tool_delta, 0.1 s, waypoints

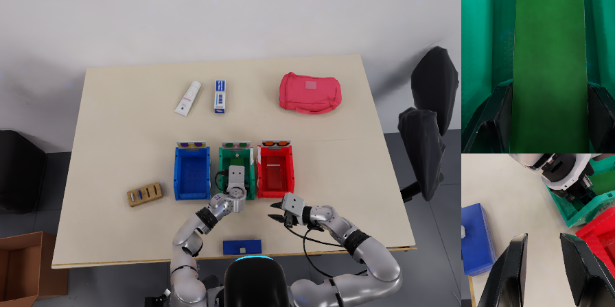R 126 911 217, -81 54 23, 30 5 95, 27. L 20 1013 345, 2 76 65, 100 1 -4, 47. Camera 1035, 0 91 41, 100 0 0

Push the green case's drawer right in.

R500500501501501500501 L497502499500499501457
